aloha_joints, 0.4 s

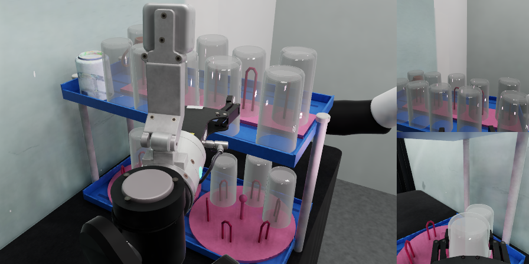R joints 42 18 -31 -39 35 -14 47, 661 -111 149, 65 76 0, 76 -65 -1, 57. L joints 2 62 -20 -111 -69 27 -56, 397 181 421, 34 -94 0, -94 -34 0, 71. Camera 165 589 631, 44 -75 -49, -86 -50 0
[0.033, 1.086, -0.356, -1.935, -1.196, 0.476, -0.978, 0.99, 0.740, 0.313, -0.539, -0.678, 0.614, -0.239, 0.828, 0.79]

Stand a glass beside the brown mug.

[0.033, 1.086, -0.356, -1.935, -1.196, 0.476, -0.978, 1.00, 0.721, 0.429, -0.479, -0.895, 0.683, -0.073, 0.828, 0.61]
